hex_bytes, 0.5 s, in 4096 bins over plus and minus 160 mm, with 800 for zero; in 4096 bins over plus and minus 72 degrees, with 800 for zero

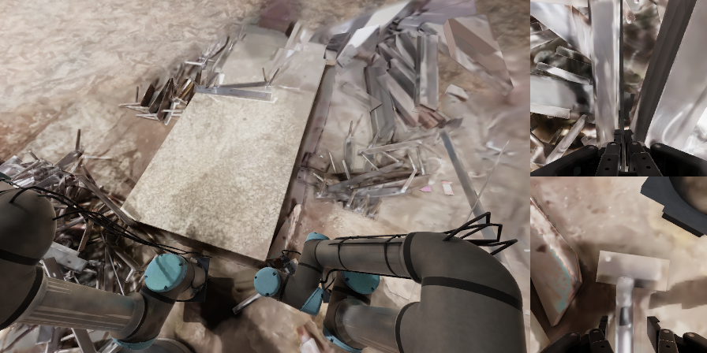R 43 1017 100, 17 98 11, 53 0 -85, 50. L -952 824 243, -2 100 10, -100 -3 9, 6. Camera 1077, -2 87 49, 100 2 0

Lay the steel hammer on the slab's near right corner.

8038037FC8008008006EE800800800800800800FFE
